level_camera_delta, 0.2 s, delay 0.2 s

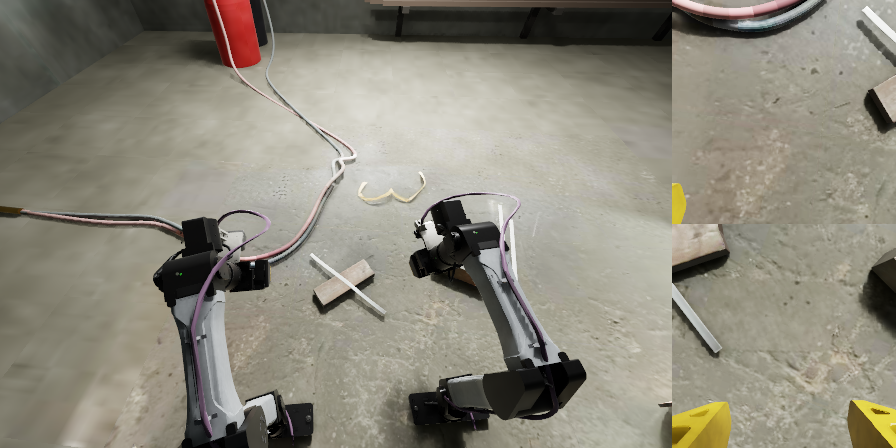R 234 646 376, -7 94 32, 96 -3 29, 51. L -235 583 313, -3 88 47, 100 -1 8, 94. Camera 898, -1 78 63, 100 2 0

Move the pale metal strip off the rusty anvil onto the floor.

R456536519494489496499
